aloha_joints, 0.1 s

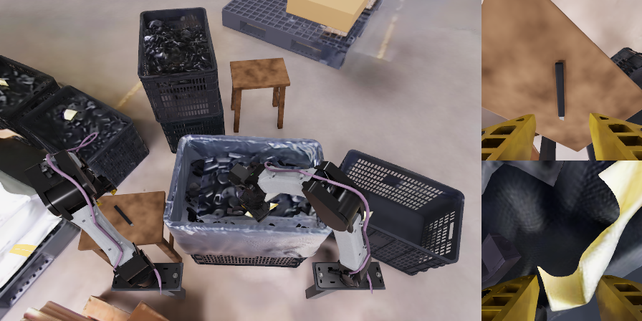R joints 51 117 73 -44 -4 99, 217 -22 536, -4 5 -100, -74 -67 0, 45. L joints 39 123 75 -45 3 -8, 285 531 514, -1 -6 -100, 73 -68 4, 45. Camera -137 22 1464, 52 0 -85, 0 -100 0
[0.678, 2.140, 1.309, -0.782, 0.045, -0.133, 0.48, 0.895, 2.048, 1.265, -0.775, -0.064, 1.731, 0.48]

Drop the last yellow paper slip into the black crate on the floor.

[0.678, 2.140, 1.309, -0.782, 0.045, -0.133, 0.48, 0.889, 1.981, 1.315, -0.903, -0.061, 1.724, 0.42]
